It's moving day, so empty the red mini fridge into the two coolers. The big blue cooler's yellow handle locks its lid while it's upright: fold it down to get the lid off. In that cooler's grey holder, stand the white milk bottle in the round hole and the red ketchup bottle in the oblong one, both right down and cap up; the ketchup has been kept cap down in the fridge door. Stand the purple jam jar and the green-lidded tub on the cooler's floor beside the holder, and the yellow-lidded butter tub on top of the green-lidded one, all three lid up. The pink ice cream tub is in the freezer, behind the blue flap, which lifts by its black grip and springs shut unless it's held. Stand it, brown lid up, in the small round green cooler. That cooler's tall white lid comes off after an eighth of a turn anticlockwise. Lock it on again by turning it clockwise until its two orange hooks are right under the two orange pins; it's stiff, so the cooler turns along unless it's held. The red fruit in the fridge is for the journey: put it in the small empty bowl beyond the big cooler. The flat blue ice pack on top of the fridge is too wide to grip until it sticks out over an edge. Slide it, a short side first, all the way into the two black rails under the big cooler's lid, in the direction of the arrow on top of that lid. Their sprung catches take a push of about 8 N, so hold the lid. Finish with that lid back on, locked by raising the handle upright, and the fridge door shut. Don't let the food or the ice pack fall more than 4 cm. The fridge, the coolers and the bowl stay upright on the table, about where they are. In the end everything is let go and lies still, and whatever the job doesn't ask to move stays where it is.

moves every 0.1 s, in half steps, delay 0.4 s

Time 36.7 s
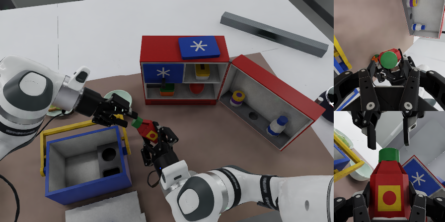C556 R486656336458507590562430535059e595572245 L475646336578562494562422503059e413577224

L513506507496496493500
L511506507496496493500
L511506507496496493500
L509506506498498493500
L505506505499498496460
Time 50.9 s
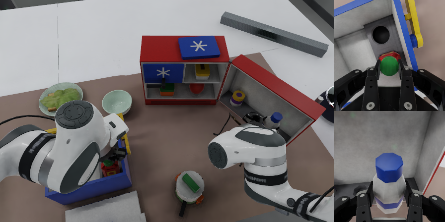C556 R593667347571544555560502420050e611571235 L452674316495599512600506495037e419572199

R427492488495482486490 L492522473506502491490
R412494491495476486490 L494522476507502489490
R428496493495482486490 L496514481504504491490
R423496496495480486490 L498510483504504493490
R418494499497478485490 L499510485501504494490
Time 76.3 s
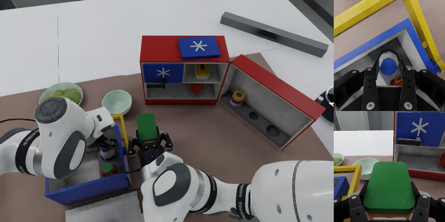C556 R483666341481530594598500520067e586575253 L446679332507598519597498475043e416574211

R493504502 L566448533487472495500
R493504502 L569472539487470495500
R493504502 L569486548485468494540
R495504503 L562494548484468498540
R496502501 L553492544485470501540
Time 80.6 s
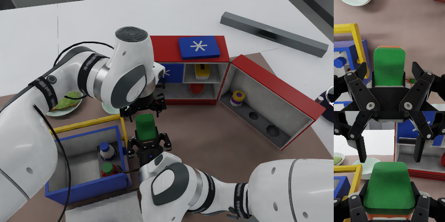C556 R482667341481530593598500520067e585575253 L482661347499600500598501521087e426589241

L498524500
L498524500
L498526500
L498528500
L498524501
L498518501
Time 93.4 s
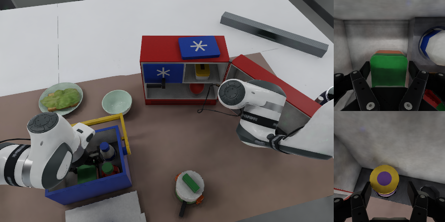C556 R577681385538577552580501441063e601573260 L427698316500600500596500527076e414574212

R496512526 L501424488
R495510521 L501420488
R495504513 L503436488
R495500505500498500460 L503428488
R496496499502500500460 L501422488497498495500
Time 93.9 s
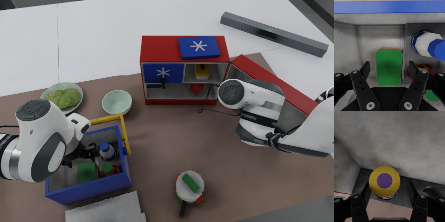C556 R578682387538577551581500441063e601574262 L427683317498600501597502526076e415573206

R497494495502500500460 L501436488497498495500
R498494493502500500460 L485444470498502493500
R498494493502500500460 L467456449498508493500
R498494493502500500460 L451458431499510496500
R498494493 L461470439499506496500
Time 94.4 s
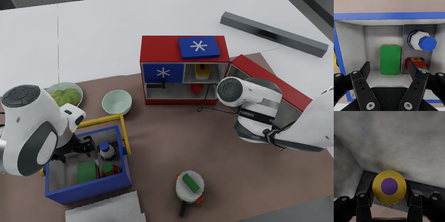C556 R577684389537577551581499442050e600575265 L426670316497600501596503526076e415572200

R498494493 L459474430501508496500
R498494493 L456476426501510496500
R498494493 L446476417501510494500
R498494493 L454480427501508494500
R498482493 L450478424503508495500
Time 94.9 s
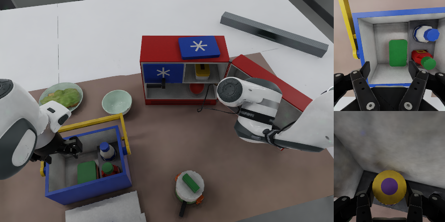C556 R577684389537577552582499442050e600575265 L419662310497600501598503521076e414572191

R498468493 L451476422503510495500
R498456493 L446472419503512495500
R498458493 L455478430503508497500
R494454490 L453476429505508497500
R489454487 L450474426505510497500
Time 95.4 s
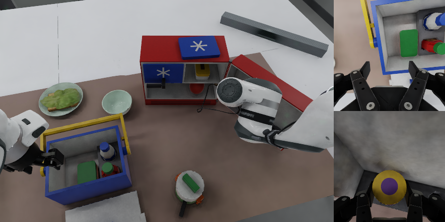C556 R577683389537577552582499442050e600575264 L410657300498600503599502513076e414574179

R488452483 L441470422505512497500
R496464483494502499490 L449476432504510499500
R483464469492502498490 L467486451
R465466457492502498490 L485498468
R471474460492502498490 L495506478
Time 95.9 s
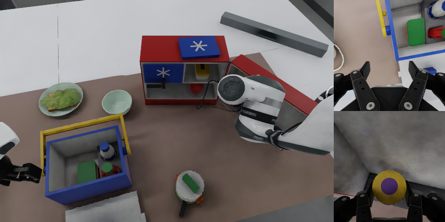C556 R575675389536576555582503443050e601574260 L400651289501600505600499506076e414577167

R460472453492498498490 L496508485
R456472452492494498490 L495506486
R464476454490494498490 L495504488
R454478454490488498490 L496500491
R445480454490482498490 L498498491
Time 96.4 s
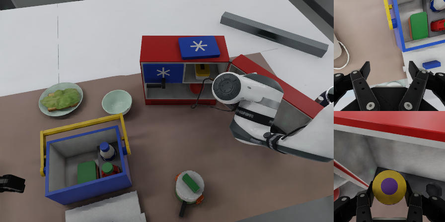C556 R567669384535576555583503444050e602572256 L397649285502600507600498504076e414579161

R436482451490476498490 L499498494
R454488460492482498490
R450490461492478498490
R443490462492474500490
R432490459492470500490
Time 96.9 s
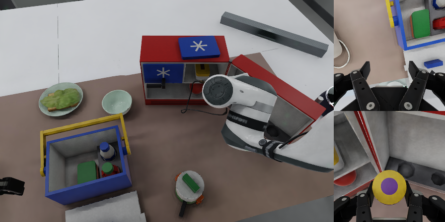C556 R555664378529576558588503452050e602572252 L396649283501600506600498504076e414579160

R449492465492478500490
R447492464492476500490
R441492465492474500490
R429490462494470501490
R448494469494478501490
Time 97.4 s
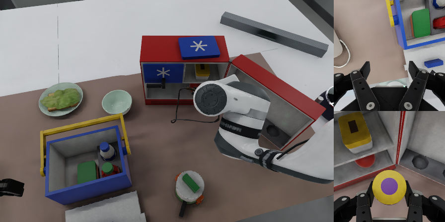C556 R541661373520576562594502467050e602572249 L396649283501600507600499504076e415580160

R444494468494478501490
R438492468492474500490
R426490466492470498490
R445490474494478499490
R440488477494478499490
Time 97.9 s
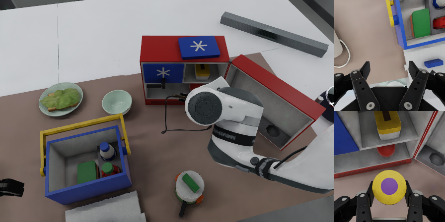C556 R528659367510576564598503482050e602571248 L396649283501600507600499504076e415580160

R433488478494476499490
R419486476494472501490
R436492483494480501490
R432494484494480499490
R424498484494478499490
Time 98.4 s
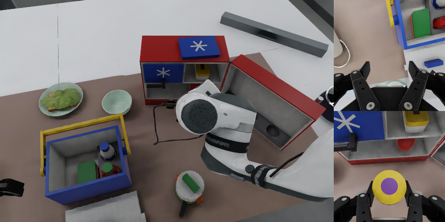C556 R516657361499577564600502498050e601571247 L396649283501600507600499504076e415580160

R410498482494472499490
R424504490494478499490
R422506491494478499490
R416508490492478498490
R404506487492474498490
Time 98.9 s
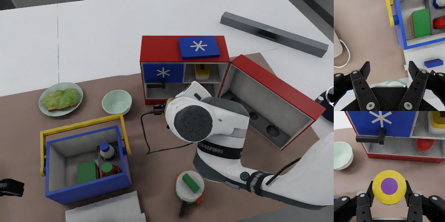C556 R503653355489576564599503513050e600572247 L396649283501600507600499504076e415580160

R421506493492480498490
R417506492494480499490
R414506489494478499490
R403506485494474499490 L500498502
R422508491494480499490 L500498502
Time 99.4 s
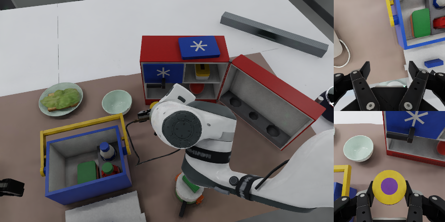C556 R489652350481576562596502527050e597572249 L396649283501600506600499504076e415580160

R418510490494480499490 L500496502
R412508491492478498490 L500498502
R400508486492476498490
R419508493494480499490
R416510492494480501490
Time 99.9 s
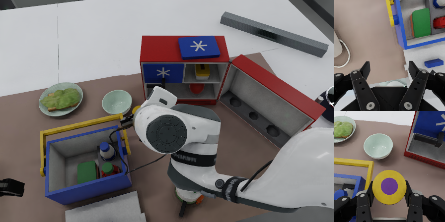C556 R476651345473576559592502540050e592573252 L396650283501600506600499504076e415580160

R412512491494478499490
R400510486494476499490
R418510490494482499490
R414512489494482501490
R410512489494480499490
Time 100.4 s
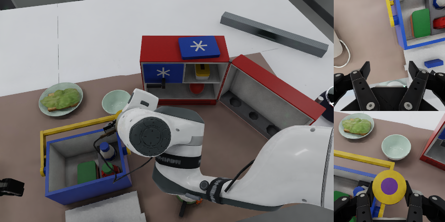C556 R462650340466576555586501552050e587575256 L396649283501600506600499504076e415580160

R400510486494476499490
R417512492492482498490
R414514491492482498490
R410516490494480499490
R400514486495478497490
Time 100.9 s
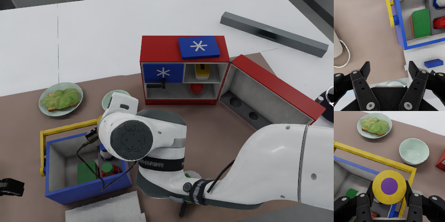C556 R448650335459576551578500562050e581578260 L396649283501600506600499504076e415580160

R418516490494484499490
R416516492493484496490
R414516491495482497490
R404514487495480495490
R421516493493484496490
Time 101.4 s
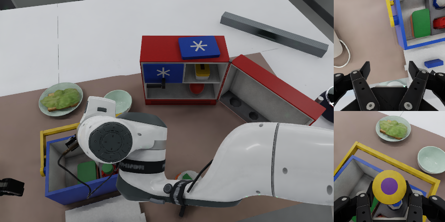C556 R434649329453575546570500571050e574583264 L396649283501600506600499504076e415580160

R419530493493486496490
R417544492493484496490
R416552492493484494490
R435544499493488494490
R457532508495494497490
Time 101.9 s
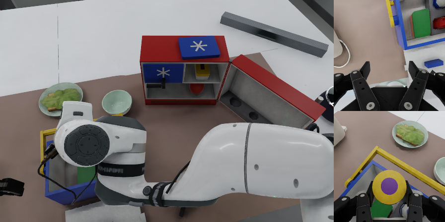C556 R420649325449575542562499579050e566589268 L396649283501600506600499504076e415580160

R475520517495496497490
R489512520
R493510519
R496512516495500497490
R495544513494500499490
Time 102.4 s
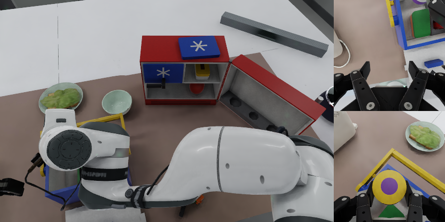C556 R411655321446576538556499583050e559595271 L396649283501600506600499504076e415580160

R494574509
R495594505
R495602503
R498602501
R502600500
